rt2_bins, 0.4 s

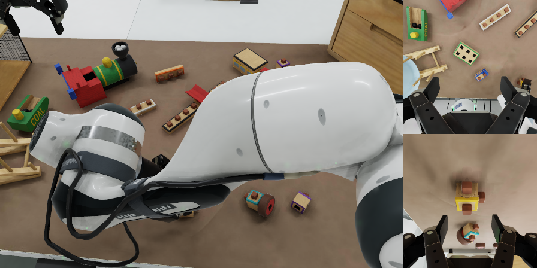R 304 85 57, 9 -60 -79, 99 14 1, 64. L 500 383 344, -3 -2 -100, 5 -100 2, 88. Camera -7 -2 703, 61 9 -79, 9 -100 -4

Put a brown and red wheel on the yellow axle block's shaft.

0 128 128 117 128 128 128 67 128 128 128 128 128 128 0
